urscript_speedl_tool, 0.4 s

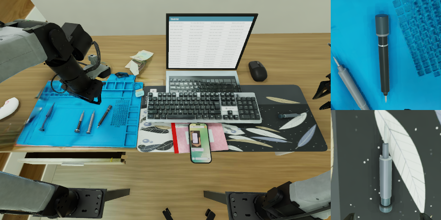R 516 436 247, 0 100 0, 9 0 -100, 37. L -247 435 260, -1 100 1, 92 1 -38, 27. Camera 551, -1 89 45, 100 1 0

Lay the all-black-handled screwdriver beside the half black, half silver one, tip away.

speedl(in_tool([0.000, 0.000, 0.000, 0.00, 0.00, 0.00]), a=5) # right
rq_move(156) # right
speedl(in_tool([-0.022, 0.002, 0.116, 0.00, -0.05, 0.00]), a=5) # left
rq_move(171) # left
